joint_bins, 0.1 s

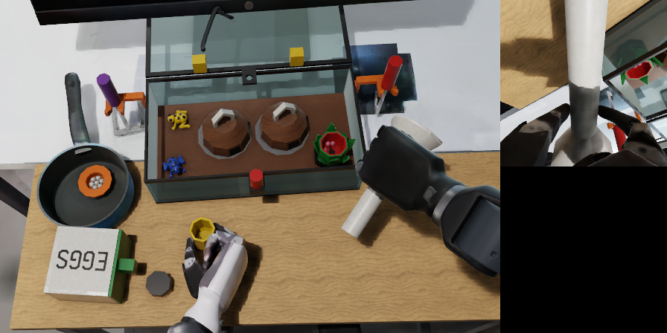R joints -51 -57 50 -28 -51 2 39, 447 -182 155, 46 -20 -87, 56 82 11, 26, tips 16 94 171, 16 137 186, 0 93 117, -19 97 120, -36 103 117. L joints -29 30 -73 -22 137 -3 -53, 400 94 44, 83 45 -35, 47 -88 0, 37, tips -4 92 164, -3 147 176, 10 97 112, 24 100 112, 41 104 109. Camera 148 -4 874, 40 2 -91, -2 -100 -4

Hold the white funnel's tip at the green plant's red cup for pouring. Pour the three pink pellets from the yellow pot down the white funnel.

131 129 129 130 128 128 128 0 128 128 128 128 128 128 128 128 128 128 128 128 128 128 128 128 128 128 129 128 129 128 0 128 128 128 128 128 128 128 128 128 128 128 128 128 128 128
